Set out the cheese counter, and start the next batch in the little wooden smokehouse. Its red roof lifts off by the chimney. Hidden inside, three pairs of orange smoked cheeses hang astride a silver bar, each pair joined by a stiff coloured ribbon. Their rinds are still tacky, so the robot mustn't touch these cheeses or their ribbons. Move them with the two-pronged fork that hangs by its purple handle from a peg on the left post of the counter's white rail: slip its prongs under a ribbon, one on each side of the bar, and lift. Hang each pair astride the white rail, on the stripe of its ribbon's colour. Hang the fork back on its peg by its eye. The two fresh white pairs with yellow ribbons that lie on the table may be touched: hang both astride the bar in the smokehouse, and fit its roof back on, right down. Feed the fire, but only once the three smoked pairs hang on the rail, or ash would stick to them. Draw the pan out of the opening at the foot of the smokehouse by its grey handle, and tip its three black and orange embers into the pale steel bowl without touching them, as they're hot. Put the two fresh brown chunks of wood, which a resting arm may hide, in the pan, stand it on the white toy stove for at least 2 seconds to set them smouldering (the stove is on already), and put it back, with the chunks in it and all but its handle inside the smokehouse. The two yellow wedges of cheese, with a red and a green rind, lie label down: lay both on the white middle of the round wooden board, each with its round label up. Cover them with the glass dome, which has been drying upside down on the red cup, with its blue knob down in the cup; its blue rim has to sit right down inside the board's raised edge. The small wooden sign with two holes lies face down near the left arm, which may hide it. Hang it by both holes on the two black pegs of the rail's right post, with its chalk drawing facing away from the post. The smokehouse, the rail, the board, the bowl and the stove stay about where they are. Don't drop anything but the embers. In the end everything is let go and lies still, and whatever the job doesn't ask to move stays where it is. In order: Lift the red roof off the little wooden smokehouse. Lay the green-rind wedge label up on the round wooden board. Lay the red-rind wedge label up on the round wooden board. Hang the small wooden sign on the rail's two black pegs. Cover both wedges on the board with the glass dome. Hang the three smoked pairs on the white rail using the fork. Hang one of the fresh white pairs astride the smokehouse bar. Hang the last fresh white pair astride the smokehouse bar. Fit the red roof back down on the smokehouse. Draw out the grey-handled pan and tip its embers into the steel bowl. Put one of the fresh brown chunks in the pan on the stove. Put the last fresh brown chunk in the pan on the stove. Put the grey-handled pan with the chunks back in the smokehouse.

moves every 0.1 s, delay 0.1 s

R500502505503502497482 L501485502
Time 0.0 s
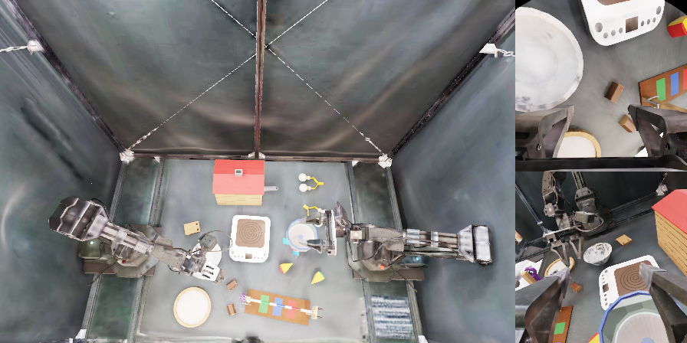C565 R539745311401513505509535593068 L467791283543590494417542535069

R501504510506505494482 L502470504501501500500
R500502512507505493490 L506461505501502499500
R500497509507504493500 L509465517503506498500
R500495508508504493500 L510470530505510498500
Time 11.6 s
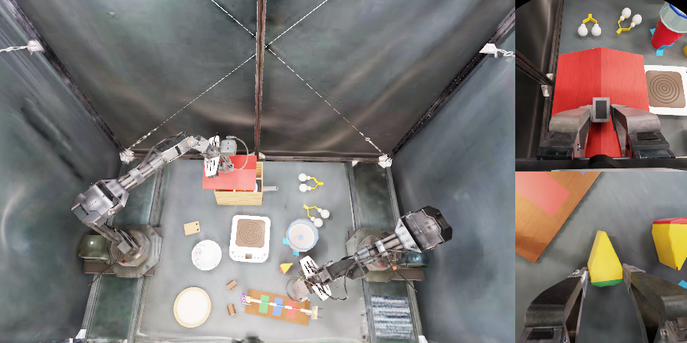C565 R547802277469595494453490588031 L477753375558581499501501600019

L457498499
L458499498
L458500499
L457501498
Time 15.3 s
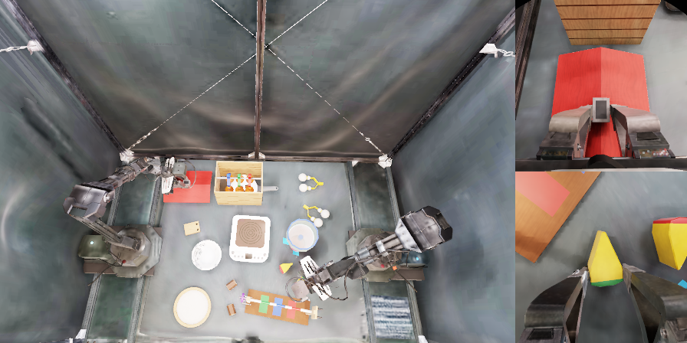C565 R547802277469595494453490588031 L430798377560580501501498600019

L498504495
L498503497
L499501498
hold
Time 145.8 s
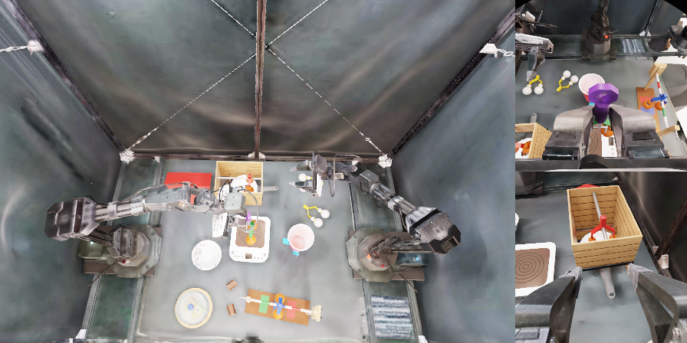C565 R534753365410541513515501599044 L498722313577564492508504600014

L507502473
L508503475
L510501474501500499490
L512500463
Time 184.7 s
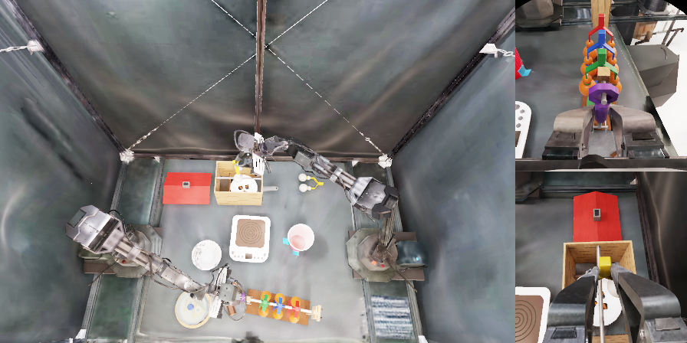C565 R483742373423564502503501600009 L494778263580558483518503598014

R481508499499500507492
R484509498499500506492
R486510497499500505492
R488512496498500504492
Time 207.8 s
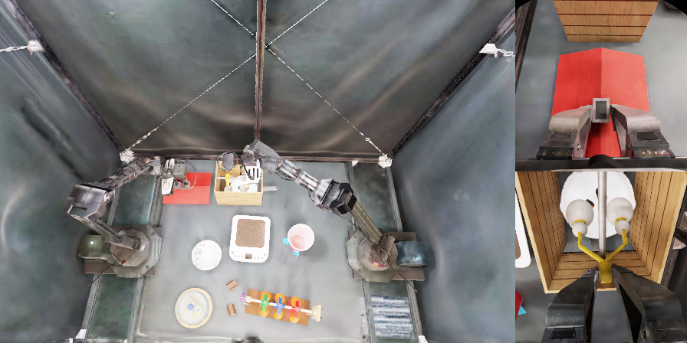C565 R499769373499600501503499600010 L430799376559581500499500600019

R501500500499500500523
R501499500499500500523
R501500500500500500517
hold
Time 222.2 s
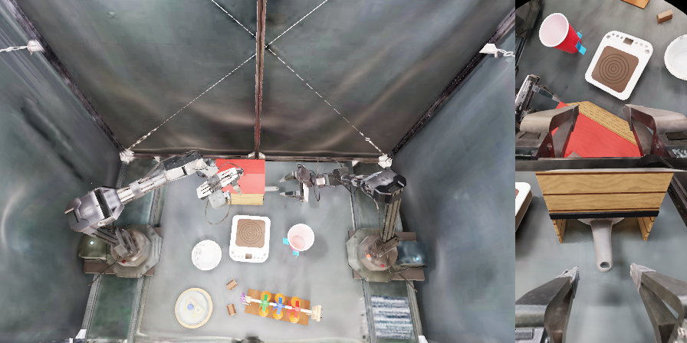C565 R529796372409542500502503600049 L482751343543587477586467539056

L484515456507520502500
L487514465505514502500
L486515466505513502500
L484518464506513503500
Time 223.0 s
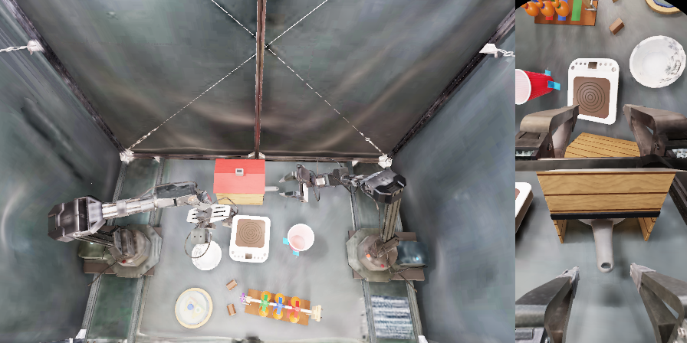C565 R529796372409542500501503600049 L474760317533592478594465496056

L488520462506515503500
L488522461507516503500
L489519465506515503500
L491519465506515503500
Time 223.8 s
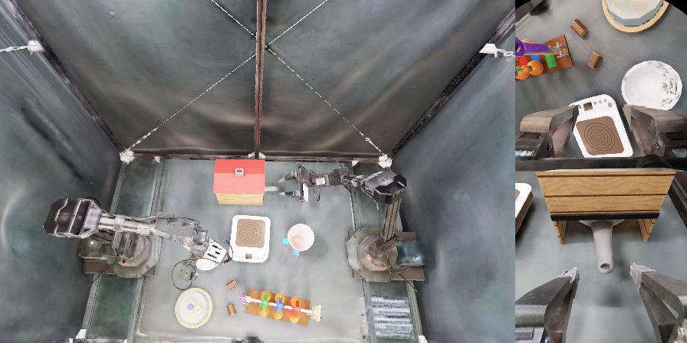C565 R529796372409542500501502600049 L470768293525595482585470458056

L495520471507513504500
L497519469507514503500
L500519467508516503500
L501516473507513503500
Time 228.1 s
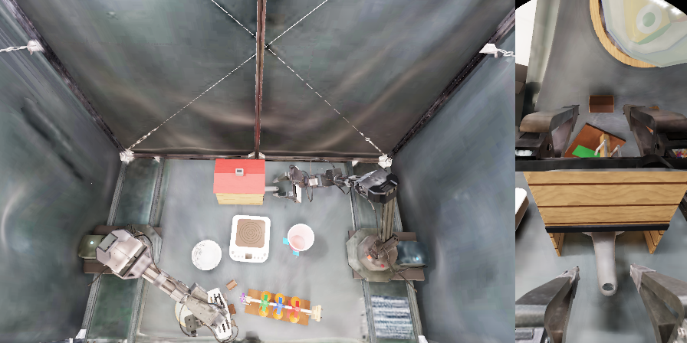C565 R521798372409542500501502600049 L478802253511599504536500407056

R491508503 L506509505
R492508503 L506508506
R494507502 L505506506
R497506502 L504506505
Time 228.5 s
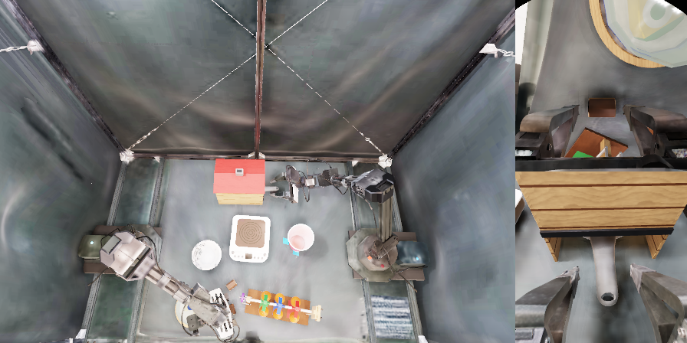C565 R518799372409542500501502600049 L479805253511599504536500407056

R499505502 L504507505
R500504503 L503506505
R500504502 L503503505
R500504502 L503501505
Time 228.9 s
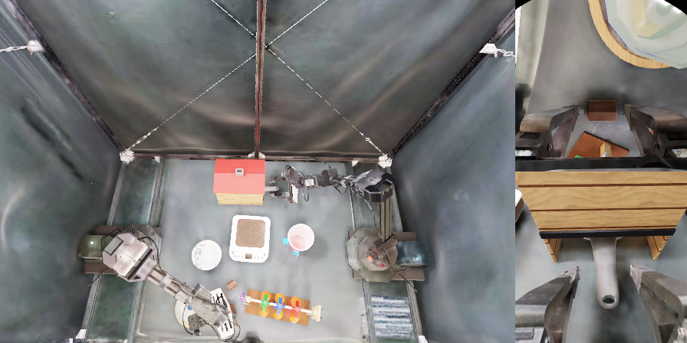C565 R518799372409542500501502600049 L480807253511599504535500406056

R500503502 L503500505
R500503501 L503500505
R500502501 L503500505
L503500505
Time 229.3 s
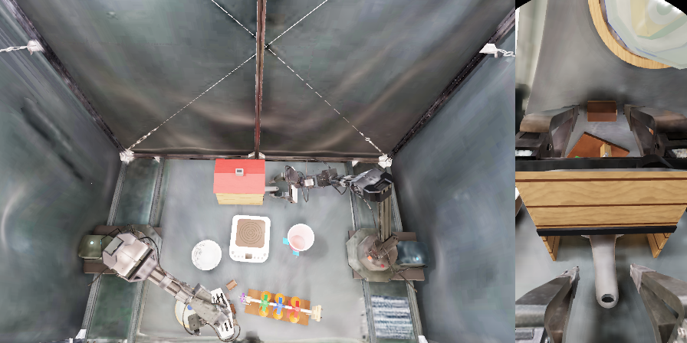C565 R518800372409542500501502600049 L480807253511599504535500406056

L502500504
L501500502
hold
hold
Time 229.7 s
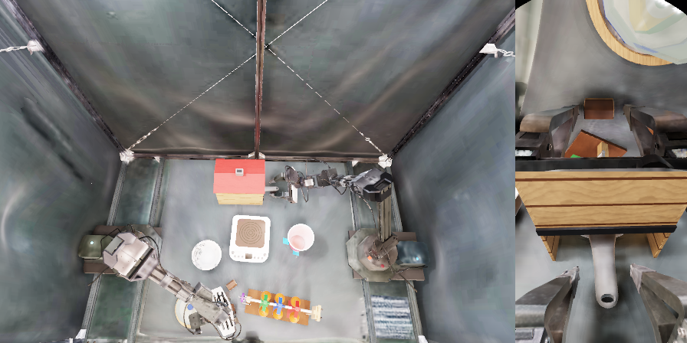C565 R518801372409542500501502600049 L480807254511599505536500407056

hold
R500499501500501500460 L500499500500500500465
R500499500500501500460 L500499500500500500465
R500500500500500500473 L500499500500500500477
R500500499500500500490 L500499499500500500487
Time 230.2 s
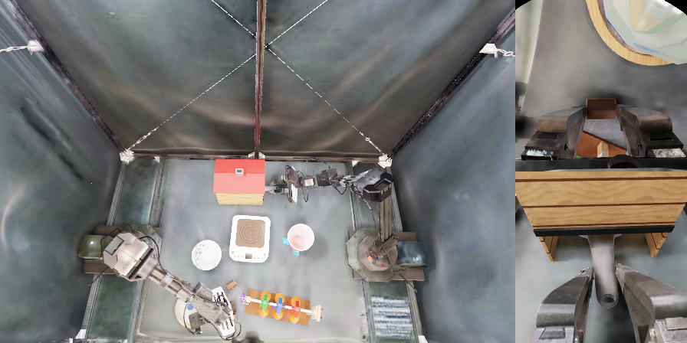C565 R518801373409542501502502600020 L480807254511599505536500407035

R500500499500500500490 L501499500500500500487
R500500499500500500490 L501499500500500500487
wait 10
R503498499 L498486499
R505497500 L497471498500499500490
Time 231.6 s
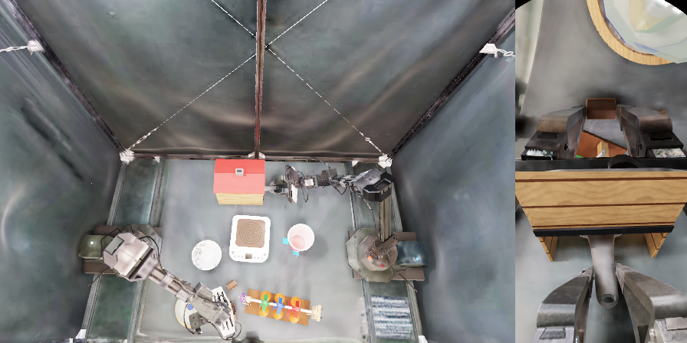C565 R518801373409542501502502600019 L480807254511599505536500407035

R505496501 L497463497
R520496501 L496459494499493498490
R533495502 L493460491499488498490
R530495503 L493469491499490499490
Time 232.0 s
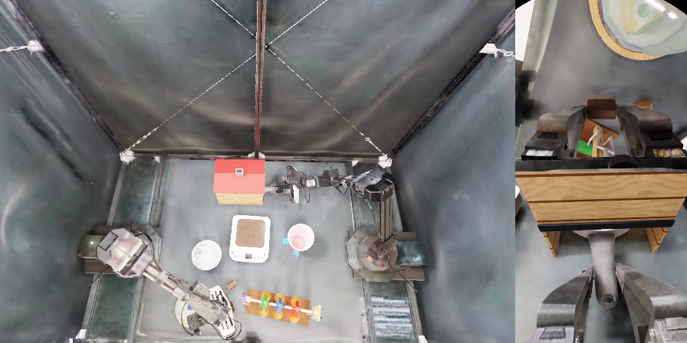C565 R521801372409542501502503600019 L480797255510599506543502410035

R532496503 L493473489499489498490
R536495502 L492475490499486498490
R532495502 L493478490500488498490
R536496503 L493479490500489498490
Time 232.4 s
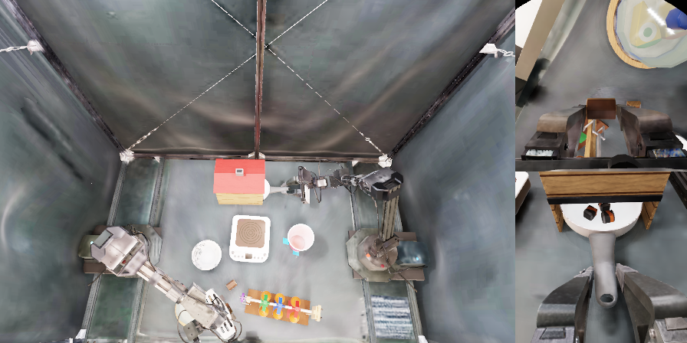C565 R533800372409542500502503600019 L478789254509599508558501418035

R538497501 L494478491499487498490
R534496501 L494481491499489498490
R536496503 L494482492499489498490
R536497502 L495484492499488498490
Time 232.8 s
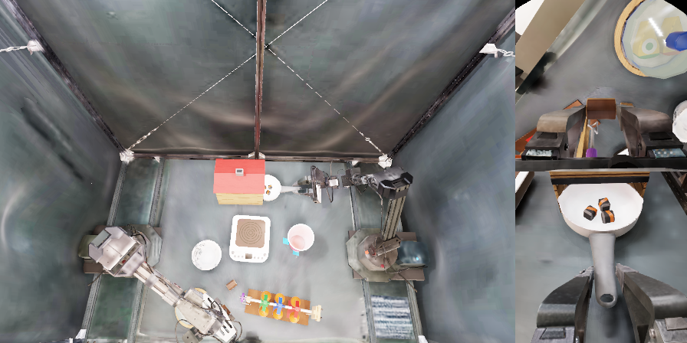C565 R544800372409542501502503600019 L476785252508599510570502429035

R534498501 L496484492499489498490
R523498501 L496488493499493498490
R516493500 L497489494499495498490
R513489498 L497490494499494498490
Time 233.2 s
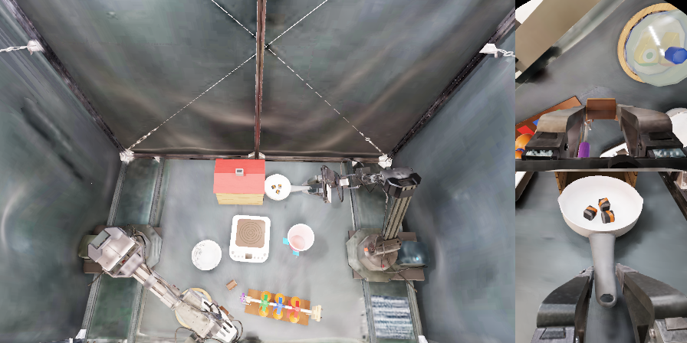C565 R554799373409542501502502600019 L475782251507599512579501439035

R513487499 L497490494499494499490
R512489501 L497491494499495499490
R510491501 L497492494499497498490
R509492500 L497494494499497499490
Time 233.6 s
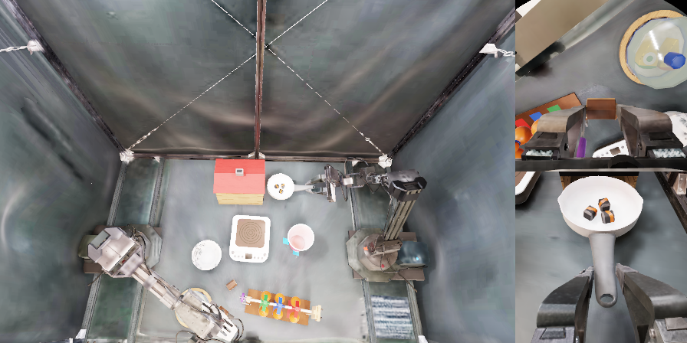C565 R557796372409542501501501600019 L475780251507599512584501445035

R509493500 L497494494499497499490
R509493500 L497494494499497499490
R508493500 L497494494499497499490
R506495500 L497495494
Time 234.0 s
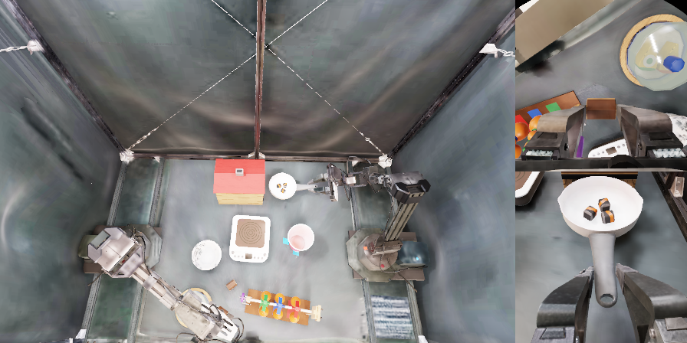C565 R559794372409542500501501600019 L475780251507599513586501449035

R504498500 L498496494
R503499500 L498496494
R503499500 L498497494
R503499500 L498497496
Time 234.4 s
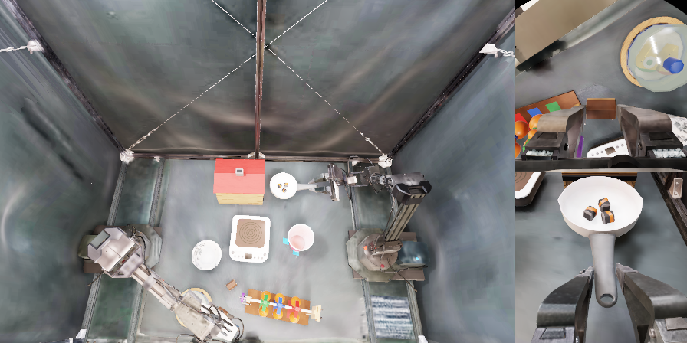C565 R560793372409542500501501600019 L475779251507599512587500450035

R503499501 L499497497
R503500500 L500498499
hold
hold
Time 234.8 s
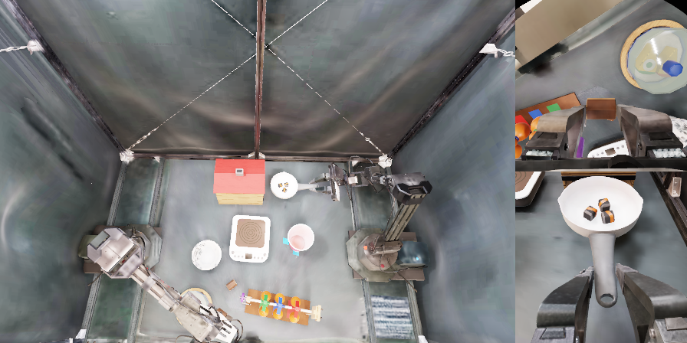C565 R560793372409542501502502600019 L474779250507599512586500450035

hold
hold
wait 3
R499491488502498501490 L499498500500495500490
R498482476503496502490 L498497499500490500490
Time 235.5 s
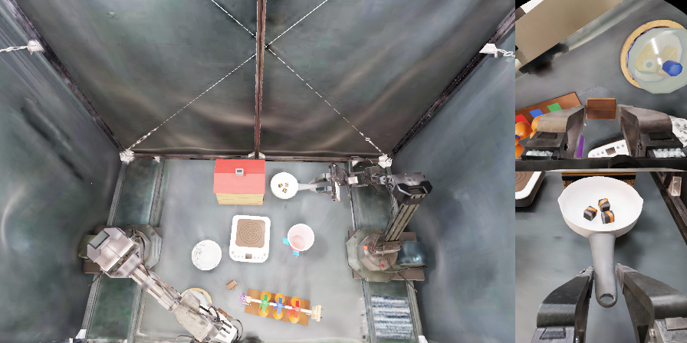C565 R560792372409542501502502600019 L474779250507599512587500451035

R498476469504495503490 L499496499500487499490
R498475466504494503490 L499497499501486499490
R497476465504493503490 L500498499501486500490
R496477463503493503490 L500499499500486500490
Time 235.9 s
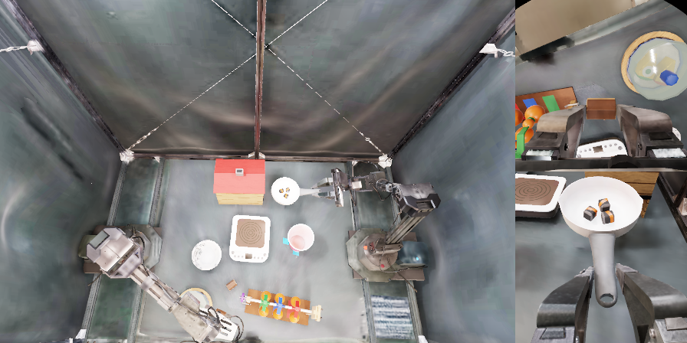C565 R560784362408539498497498600019 L474776250507599513594498466035

R492477463503493503490 L501502500501486501490
R489478463503494503490 L501504501501486501490
R488479464502494503490 L501504501501486501490
R482483467501495503490 L501505501500485501490
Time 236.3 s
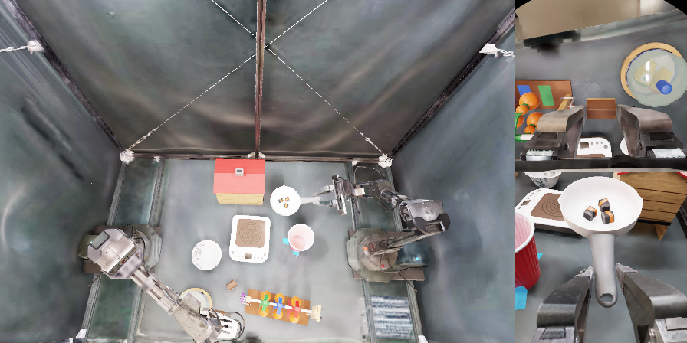C565 R558775350407535493490493599019 L473774250505599514599497483035

R476485469501496502490 L502505502500485501490
R472487471501497502490 L502506502501486501490
R468491474 L503506504501485501490
R465495479500499501490 L504506504501485501490
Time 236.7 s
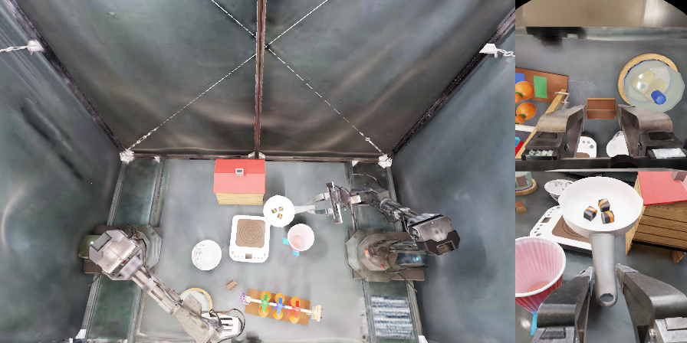C565 R550769339406533490485489598019 L473774249503599514600497501035

R463497480 L504507505501485501490
R461499483 L504506505500484501490
R459499486 L504506505500484501490
R457499490 L505506505500484501490
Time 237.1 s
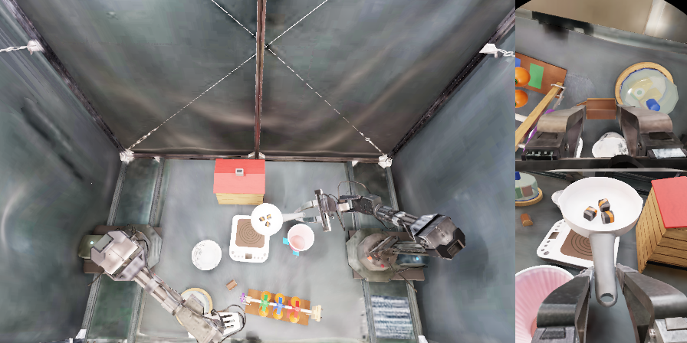C565 R538768331406532488484490598019 L473774249500599514598497520035

R456501490 L505507505501485501490
R456502489499499500490 L505506505501485501490
R456503487 L504507505501485501490
R457504485499499498490 L504506505500484501490
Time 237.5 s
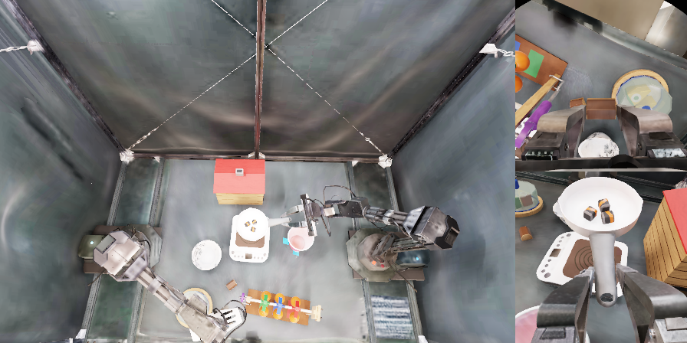C565 R525768327406532488484491598019 L473774250498599513593497537035

R457505482498498498490 L505506505500484501490
R457506480498497498490 L505506505500484501490
R460507477497496497490 L505506505501484501490
R462508475496495496490 L505506505501485501490
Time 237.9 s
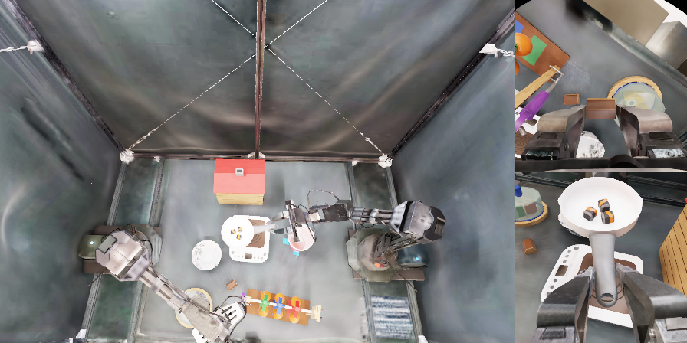C565 R514770321407534485482494598019 L473774250496599512585497552035

R463509472495495496490 L505506505500485501490
R466510470494494495490 L505506505500485501490
R468511467493493495490 L505506505500484501490
R470511467494492495490 L505506505501484501490
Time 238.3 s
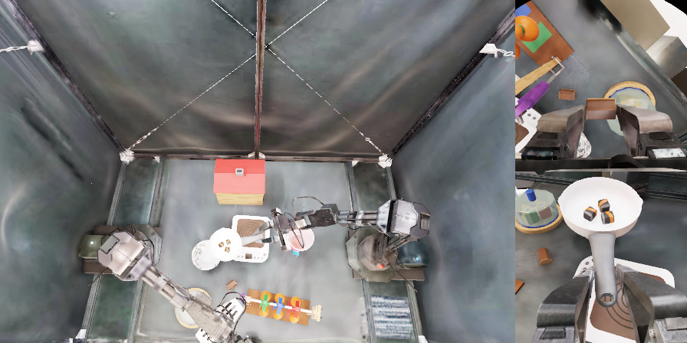C565 R502773311411538476476503597019 L474774251493599510572498569035

R479508478497494497490 L505505504501490501490
R481506480497494497490 L504505504501492501490
R481507480497495497490 L505505504500491501490
R481506479497495497490 L505505505500491501490
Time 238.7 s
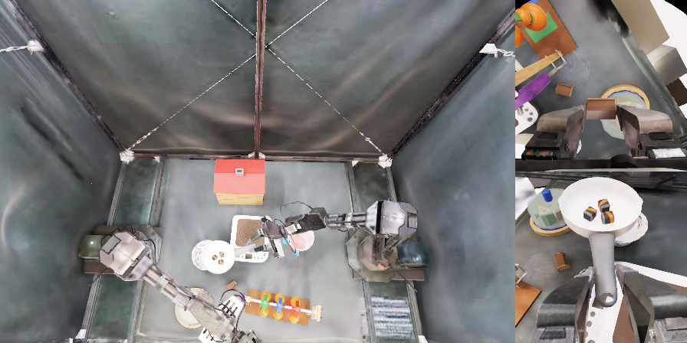C565 R496776303415541468470512595019 L474774251492599509563498578035

R483505479497495498490 L505505505501492501490
R485504484498496499490 L505505505501494501490
R486502487499497500490 L504505504501495501490
R488501488499497500490 L505505504501496501490
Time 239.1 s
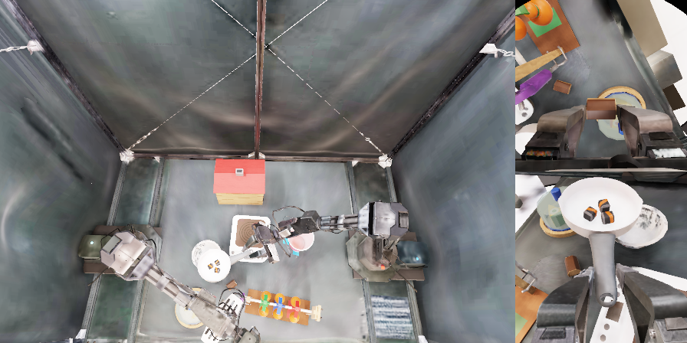C565 R492779298418542463467517593019 L474774251491599508556498583035

R490499491 L505504504500492501490
R492498494 L506503504500489501490
R493498496 L507502504500486501490
R493498496 L508500504500486502490
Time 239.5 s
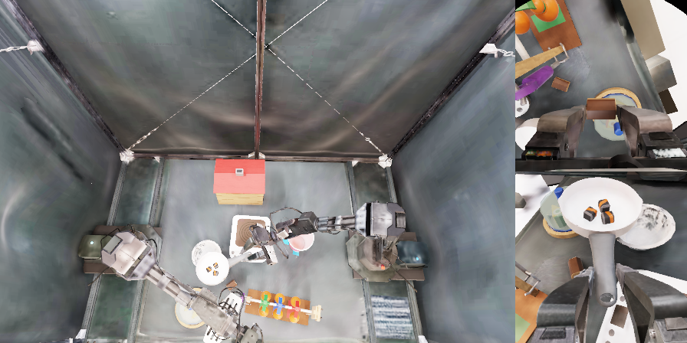C565 R491779296418543461466518592019 L475773251490599507548499588035

R494498496 L508499504500486502490
R495498498 L507501504501490502490
R498499499 L506504504501495501490
L504505503
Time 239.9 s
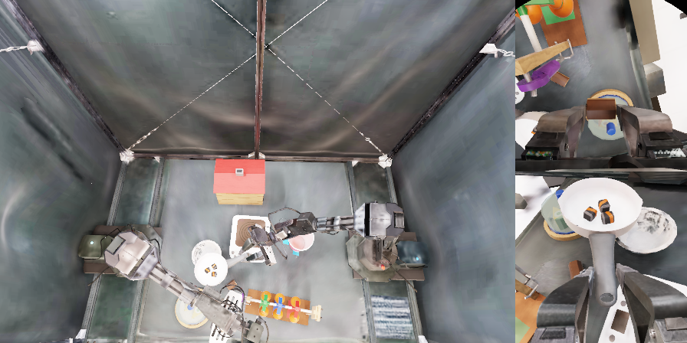C565 R489779296418542460465518592019 L476772251488599505536500593035

L504505503
L504505503
L504506504
L503505504
